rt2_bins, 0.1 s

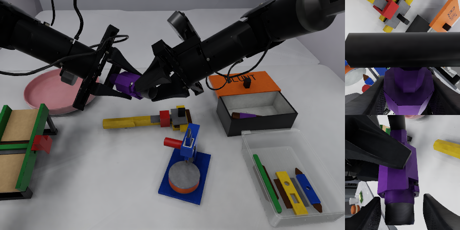R 358 10 166, 0 85 -53, 39 -49 -78, 44. L 387 50 158, 6 -81 -58, 63 -42 65, 42. Camera -2 -16 427, 74 -4 -67, -5 -100 0

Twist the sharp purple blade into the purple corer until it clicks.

0 128 128 128 128 128 128 139 128 128 128 128 128 128 255
